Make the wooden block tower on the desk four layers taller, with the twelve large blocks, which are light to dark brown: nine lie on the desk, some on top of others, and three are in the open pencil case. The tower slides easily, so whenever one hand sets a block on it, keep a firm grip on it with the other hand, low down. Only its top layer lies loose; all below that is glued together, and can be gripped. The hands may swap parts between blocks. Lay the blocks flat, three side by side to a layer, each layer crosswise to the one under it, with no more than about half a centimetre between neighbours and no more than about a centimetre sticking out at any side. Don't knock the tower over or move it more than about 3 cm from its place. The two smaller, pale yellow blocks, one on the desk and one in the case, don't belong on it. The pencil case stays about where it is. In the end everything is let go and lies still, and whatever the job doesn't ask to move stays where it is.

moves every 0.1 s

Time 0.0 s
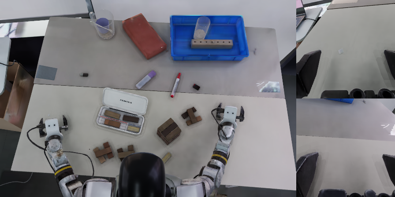C568 R590767347532535588594477475082e555739266 L392765332469536588594524524081e430741253

R496493501499498501500 L503490501499501500500
R493485502497496501500 L506479502499502500500
R480486498491486503500 L521474498497507499500
R469491493486478506500 L533474493495512499500
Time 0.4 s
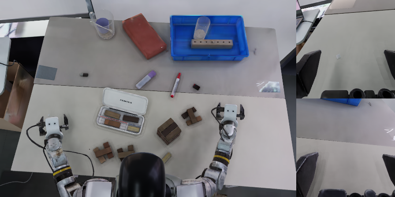C568 R587763346523541588596476486082e557737264 L396759331474539588595524518081e429740250

R463497489482472506500 L550475489494516499500
R461500487481469506500 L560475489494518499500
R464501487480469504500 L568478487495520499500
R466501486479469502500 L572482485494521499500
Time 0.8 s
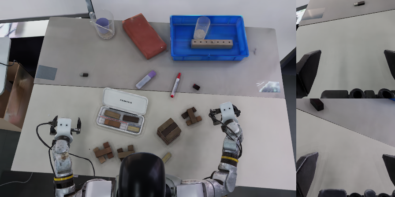C568 R575762342489561578594481528082e564731263 L416751327494545589597523495081e428738244

R468498488480469500500 L575488483495522499500
R471498488480469499500 L576491481496522499500
R474499488480470496500 L576496479497521498500
R477498488481469493500 L576499478498521497500
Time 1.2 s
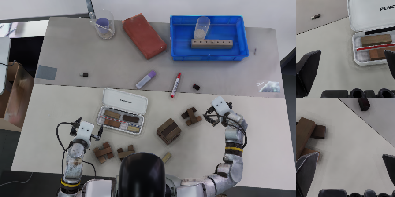C568 R564760339465577553575489565082e567723270 L443748321518548586593521469081e427737242

R479498488483469490500 L575503477499520496500
R481498488484469489500 L573505476499520496500
R483498488485469487500 L570507476501519494500
R484496490487468485500 L572508475501519491500
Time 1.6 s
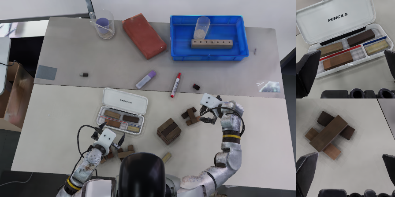C568 R556757336462589524542494591082e564717279 L467749314539547579583518448081e425735242

R483497491489468484500 L572507476503517486500
R484497492491468484500 L571508475504518487500
R486497493494468483500 L566513475505517486500
R487496495496467483500e491484514 L565516475505517485500
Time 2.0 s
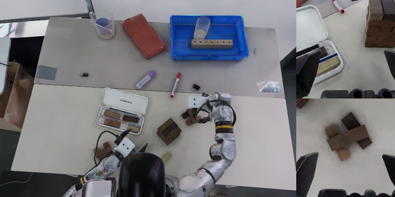C568 R550756333477597502502499600082e560713285 L491752306562535571573507432081e428738244

R487494499499467483500e492483513 L553514479504516485500e515512501
R485494501500467485500 L541509483504514486500
R490498500500479491500 L522505489502508491500
R496498501500490496500 L511501494501504495500
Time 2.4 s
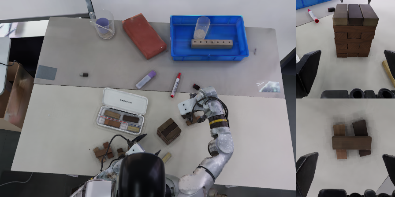C568 R547755333494600495469502595082e558710289 L503756302574523563565500424081e432741244

R499497502 L505499497
R498496503 L504499497
R498496504 L504499497
R498496504 L504499498
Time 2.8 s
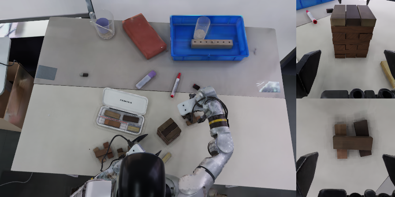C568 R547755333494600495467503595082e558709289 L503756301575522562564500423081e433741244

R499497503 L502499498
R499498502
R499498501
hold
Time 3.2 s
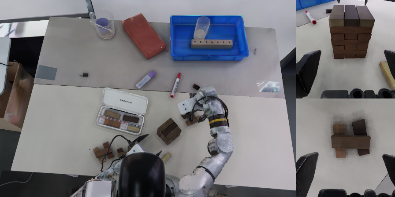C568 R547755333494600496468502595082e557709289 L504756301575522562564500423081e433742244

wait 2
R500510501 L503505503
R500520503 L506511505
R500529502 L510516510
R501533499 L512516513
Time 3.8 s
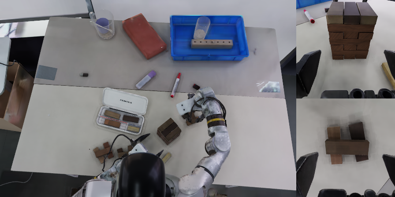C568 R545760334493600497468501595082e556711290 L506758303576521562564499423081e435743246

R501527497 L511512512
R501521497e498502500 L509509510
R501514497e500499500 L506506507
R499509497 L504504505
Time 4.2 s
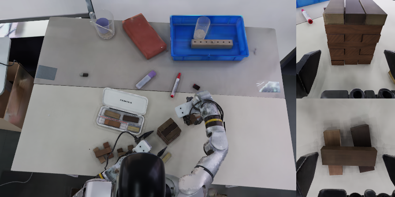C568 R545767334494600496467501595082e554713291 L509760306576521562563499423081e439746249

R500505498 L504505505
R500502499 L506505506
R500501499500501501476 L509506508
R500501500500501501476 L510506509
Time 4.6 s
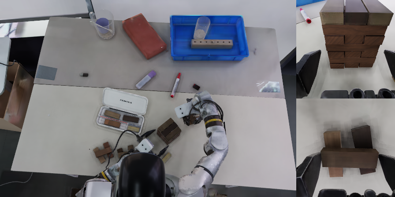C568 R545767334494600496467501595069e554713290 L512762308576521562563499423081e441747251

R499501499500500501487 L509504509
R500501499500500500491 L508504508
R499493498500499500491 L506503506
R499485497499499501491e507487499 L504502504
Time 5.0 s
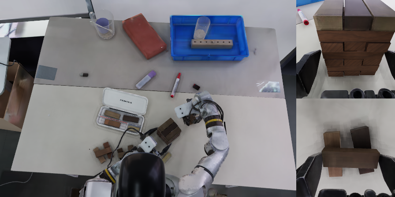C568 R545767334493600497467501594067e555713290 L515762310576521562563499422081e444748253

R490468493497492506490e507480499 L502501503
R480456490495485511490 L502500502
R468455481493479512490 L501500502
R462455476494478511490 L501500502
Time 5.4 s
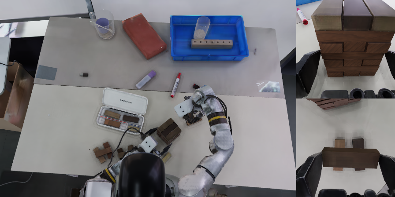C568 R539752330485598490452501588067e557705290 L515762310576522561563499422081e444748253

R457461471497480507490 L501500502500500500475
R455470467497484503490 L501500502500500500475
R456486462500489497490e504476494 L501500501500500500486
R459492462504494494490e501475496 L500500501500500500487
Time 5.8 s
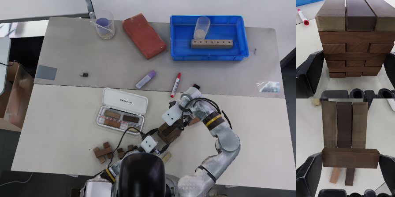C568 R525741321484598487438500578067e559697289 L515762311575522562563500423071e444748254

R470502469505498492490 L500500500500500500487
R478509477504500492490
R489505491503502495490
R496502498503501498490
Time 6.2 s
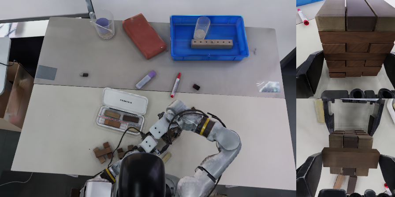C568 R517742311493599490436503577067e558692289 L515762311575522562563500423071e444748254

R499500503
R500499503
R500499503
R500499503
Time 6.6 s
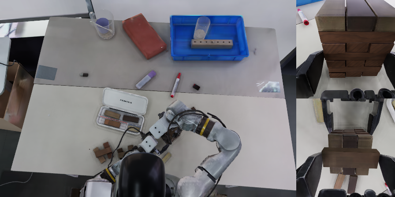C568 R517743312493599491437502577067e558692289 L515762311575522562563500423071e444748254

R500499503
R499499502
hold
hold
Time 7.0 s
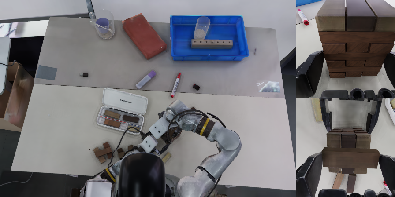C568 R517742312493599492436501577067e558692289 L515762311575522562563500423071e444748254

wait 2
R499505498
R497508496
R496511496
R497512496
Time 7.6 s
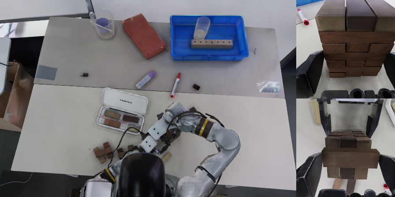C568 R515745311492599492436501577067e558693289 L515762311575522562563500423071e444748254

R498511497
R498508497e496496502
R498506498e496494502
R499504498
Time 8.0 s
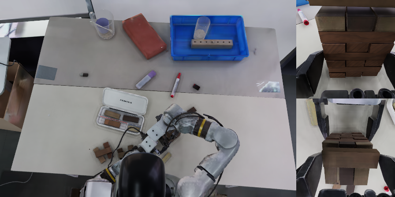C568 R515747311493600494436500577067e557692290 L515762311575522562563500423071e444748254

R500503497
hold
hold
hold
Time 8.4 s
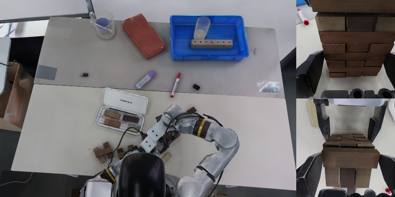C568 R515748310493599493436501577067e557692290 L515762311575522562563500423071e444748254

R500500499499500500515
R500499500499500500515
R500499500500500500511
hold
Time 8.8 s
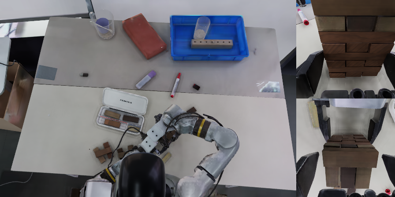C568 R514748310492599492436501577080e557692290 L515762311575522562563500423071e444748254

R500492501
R501483503
R510477507497509503500
R519477511495517507500
